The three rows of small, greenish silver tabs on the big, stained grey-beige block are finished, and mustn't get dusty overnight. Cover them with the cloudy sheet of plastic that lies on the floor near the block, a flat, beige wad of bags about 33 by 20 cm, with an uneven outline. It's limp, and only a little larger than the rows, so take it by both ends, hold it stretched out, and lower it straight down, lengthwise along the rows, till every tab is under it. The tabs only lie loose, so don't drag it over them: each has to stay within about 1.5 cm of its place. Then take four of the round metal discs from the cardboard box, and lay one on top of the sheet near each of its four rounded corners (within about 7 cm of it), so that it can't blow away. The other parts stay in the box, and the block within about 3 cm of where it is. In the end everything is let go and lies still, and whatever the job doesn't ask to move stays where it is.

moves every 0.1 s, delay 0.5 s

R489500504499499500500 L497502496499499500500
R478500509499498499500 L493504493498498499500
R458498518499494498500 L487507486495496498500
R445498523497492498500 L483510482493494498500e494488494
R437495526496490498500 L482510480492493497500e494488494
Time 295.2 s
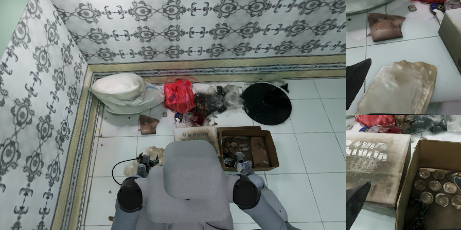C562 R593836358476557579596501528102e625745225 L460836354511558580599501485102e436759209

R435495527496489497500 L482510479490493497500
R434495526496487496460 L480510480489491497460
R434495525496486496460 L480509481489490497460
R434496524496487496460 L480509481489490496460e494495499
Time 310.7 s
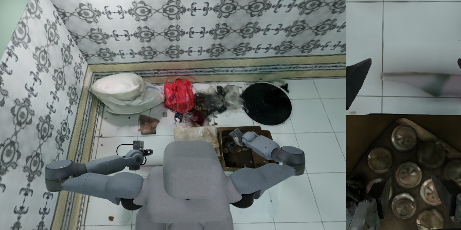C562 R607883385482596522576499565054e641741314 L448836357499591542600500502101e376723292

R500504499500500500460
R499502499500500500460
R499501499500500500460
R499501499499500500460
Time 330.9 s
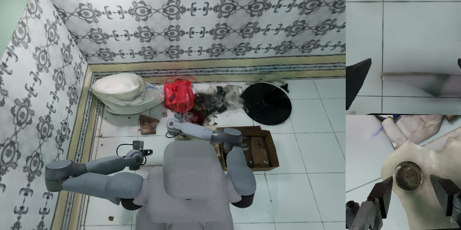C562 R508855403510596527595499469050e585762348 L448836357499591542600500502101e376723292

R559500482500504500500
R556501482499505501500
R557501482499506501500
R557500483500506500500
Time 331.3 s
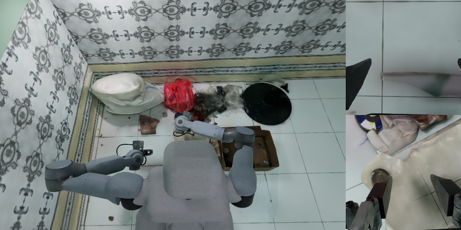C562 R526846400511596527594500465053e601757345 L448836357499591542600500502101e376723292

R558500482500506500500
R557501482500507501500
R558501483500507501500
R558501483499506500500
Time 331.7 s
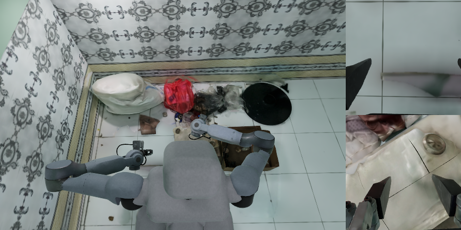C562 R552846394513596526591500458054e621751335 L448836357499591542600500502101e376723292

R559500483499506500500
R559500484500506500500
R560501483500506500500
R559507483500505500500e516483464
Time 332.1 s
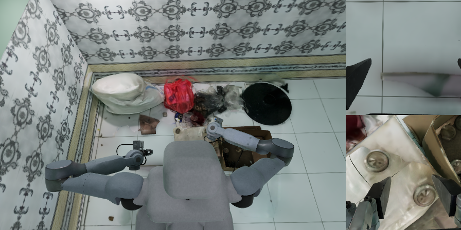C562 R580846387515596525585500448054e638742320 L448836357499591542600500502101e376723292

R559512484500504500500e512486468
R552529485499503499500
R544543488
R525553490
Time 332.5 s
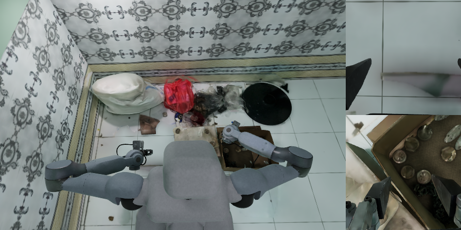C562 R604846381517596524581500441054e647733306 L448836357499591542600500502101e376723292

R514557492
R505547495
R505537495
R504526498e493519501
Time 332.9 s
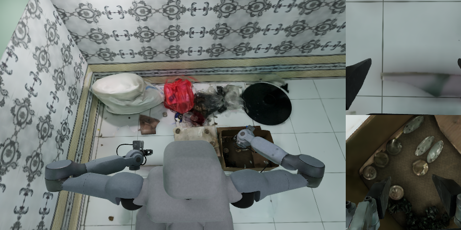C562 R622855378518595524579501439054e649731300 L448836357499591542600500502101e376723292

R501520498e494516499
R500511499
R500504499
hold
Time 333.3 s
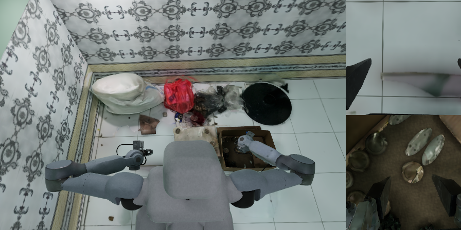C562 R625873376518596523579500438054e647739302 L448836357499591542600500502101e376723292

hold
R499509501500502501500
R499516501500505501500
R499519500500505500500
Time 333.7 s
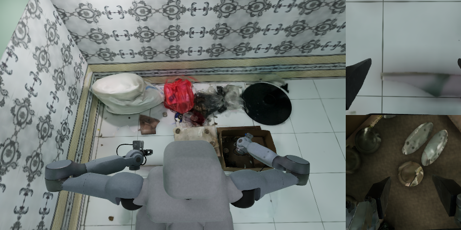C562 R625878376518596522579499438054e645744303 L448836357499591542600500502101e376723292

R500519500500504500500
R500516499
R501513499
R501510499
R500508498
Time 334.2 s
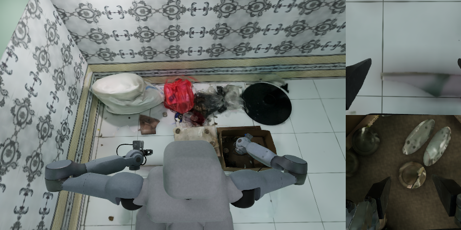C562 R625883377519596522576500435054e643746304 L448836357499591542600500502101e376723292

R500505498500500500460
R500503498500500500460
R500502499500500500460
R500502499500500500460
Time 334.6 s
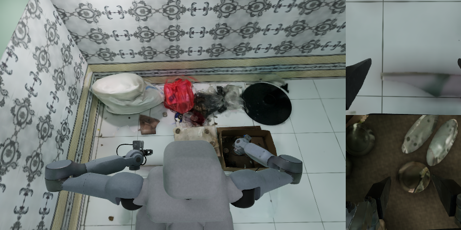C562 R625888377519596522574500433054e641750305 L448836357499591542600500502101e376723292

R500502499500500500460
R500501499500500500460
hold
hold
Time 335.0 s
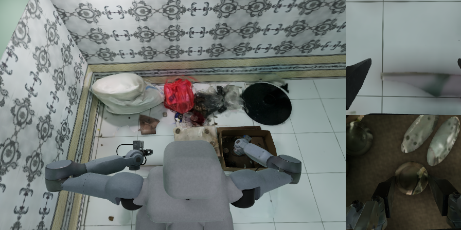C562 R625889377519596522574501433043e641750305 L448836357499591542600500502101e376723292

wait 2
R500491499
R500481499
R500460501
R498444504
R494434507501499500490
R490433505501498501490
R474438505501495502490e510477484
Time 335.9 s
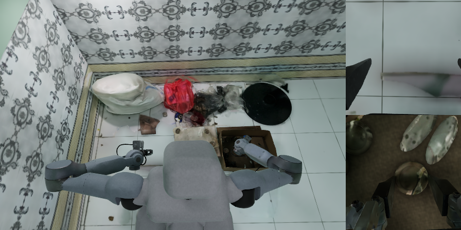C562 R626884375520596521574499433043e643746303 L448836357499591542600500502101e376723292

R463444504501494501490e506487489
R443465502501493501490
R435482500501492501490
R428492501501491502490
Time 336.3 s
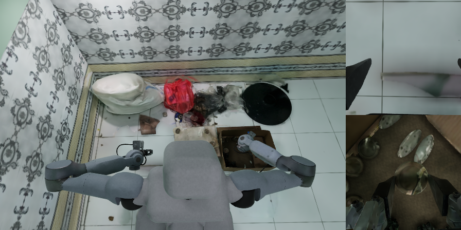C562 R625859375520596521575499434043e648736299 L448836357499591542600500502101e376723292

R430496500500491501490
R431499499500491501490e478537522
R430499499500491501490e475538522
R431499498500492501490
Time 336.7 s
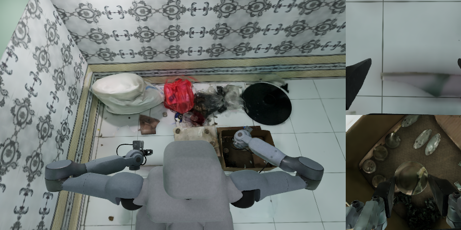C562 R603847375518596523581499441043e647737300 L448836357499591542600500502101e376723292

R431499499500491501490
R433499499500491500490
R434499500500492500490
R434499500500493500490
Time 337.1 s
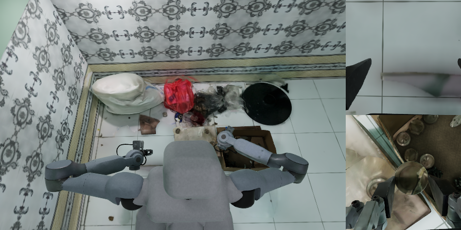C562 R580847375516596525587499450043e640748308 L448836357499591542600500502101e376723292

R435499500501493500490
R435499500501494500490
R436500499500496500490e451490553
R442504503500497499490
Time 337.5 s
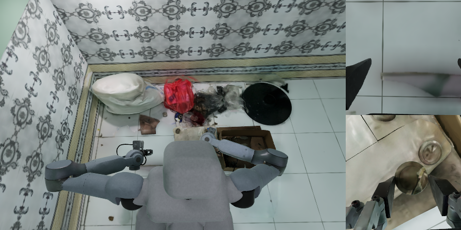C562 R552847373512596526592499461043e625761319 L448836357499591542600500502101e376723292

R448510505
R466519501
R481524501
R494523501e488495509
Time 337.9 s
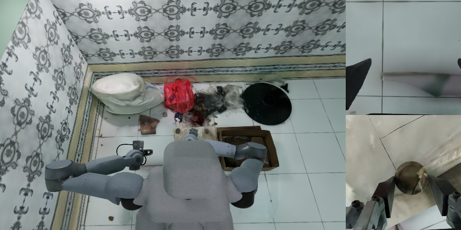C562 R524847371509596526595500468043e606768332 L448836357499591542600500502101e376723292

R497519499e492491511
R501511504
R501509502
R500505500500500500514
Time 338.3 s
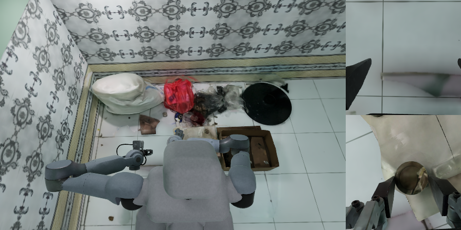C562 R508853373510596527595499469043e590768342 L448836357499591542600500502101e376723292

R500502500500500500510e498489510
R500501500500500500507e498489510
R501498504
hold
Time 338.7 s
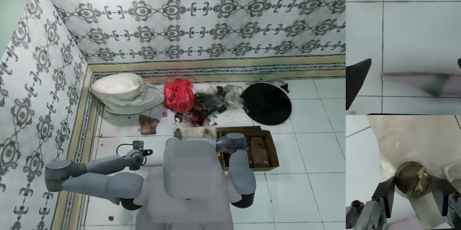C562 R507859372510596527595499469043e587766344 L448836357499591542600500502101e376723292

hold
hold
hold
hold
